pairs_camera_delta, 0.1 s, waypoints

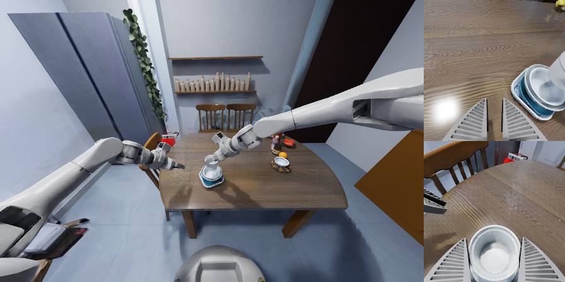R -4 112 734, -45 39 81, 70 -41 59, 88. L -192 165 746, 39 36 85, 91 0 -42, 24. Base. Camera 689, -2 -83 -56

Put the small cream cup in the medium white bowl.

R: position x=+3 y=+13 z=+8 rotation rx=+0.0 ry=+0.0 rz=+0.5 grip=-41 | L: position x=+0 y=+0 z=+1 rotation rx=+0.1 ry=+0.1 rz=-0.1 grip=+1
